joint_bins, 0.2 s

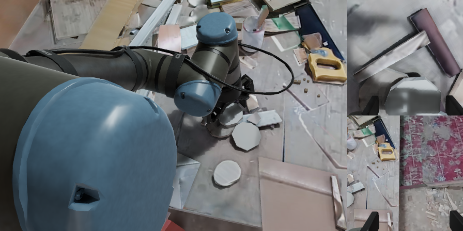R joints -72 -54 -111 -78 84 15, 372 -321 430, 47 2 -88, 1 -100 -2, 88. L joints -97 -110 -117 -45 83 -54, 489 48 27, 0 -11 -99, 74 -67 7, 85. Camera 77 -2 767, 44 23 -86, 25 -96 -13

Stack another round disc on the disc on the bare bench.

128 128 128 128 128 128 255 128 128 128 129 128 127 226
